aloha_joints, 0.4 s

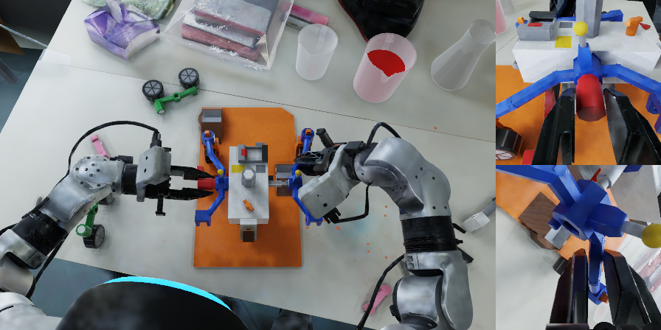R joints -52 -48 26 22 -18 -47 68, 333 -95 102, 23 61 -76, 41 64 65, 10. L joints -26 55 -29 0 -44 -1 -57, 270 55 101, 16 -96 -25, -99 -16 -2, 19. Camera 83 -44 682, 37 6 -93, 16 -99 0
[-0.454, 0.954, -0.513, -0.001, -0.775, -0.009, -0.987, 0.23, -0.901, -0.836, 0.447, 0.377, -0.315, -0.814, 1.195, 0.12]

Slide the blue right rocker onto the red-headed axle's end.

[-0.454, 0.954, -0.513, -0.001, -0.775, -0.009, -0.987, 0.06, -0.900, -0.831, 0.449, 0.368, -0.317, -0.803, 1.197, 0.00]
